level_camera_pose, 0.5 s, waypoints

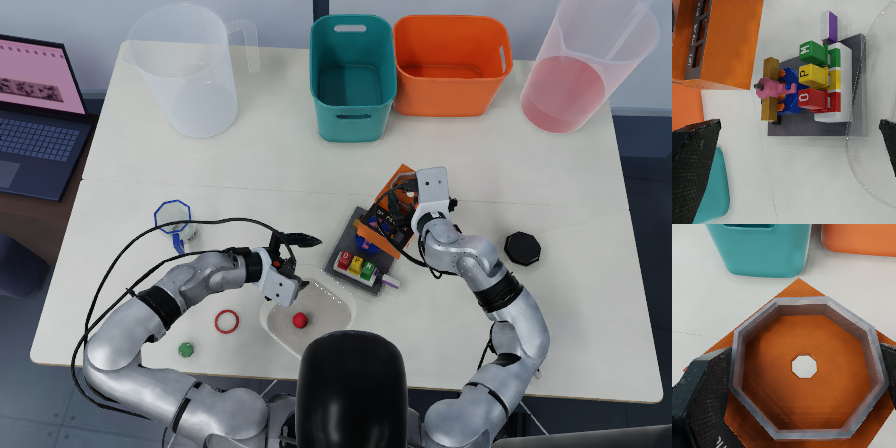R 146 801 421, -17 52 84, 98 4 17, 72. L -33 834 299, 81 53 26, -28 73 -63, 80. Camera 990, 1 91 41, 100 -1 0
R537700355483552584598504517072 L492708325581553526472573437080

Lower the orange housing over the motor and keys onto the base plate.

R524699350472550582595501531056 L492708325581553526472573437082
